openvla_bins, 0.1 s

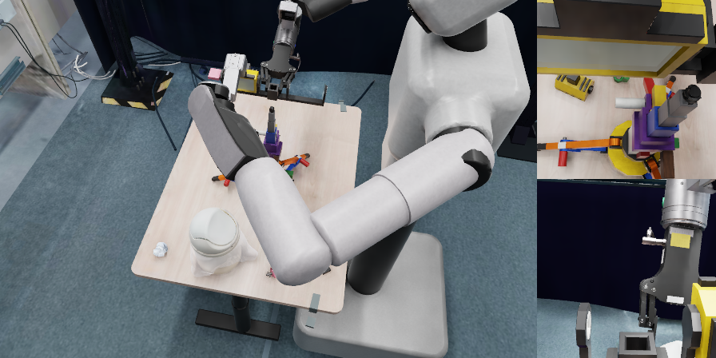R 14 -226 1044, -18 84 -52, -98 -17 7, 25. L -59 -90 1035, 16 17 97, 98 8 -17, 40. Camera 1121, 0 -60 -80

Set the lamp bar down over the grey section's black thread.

129 130 129 126 129 128 49 128 128 128 128 128 128 146
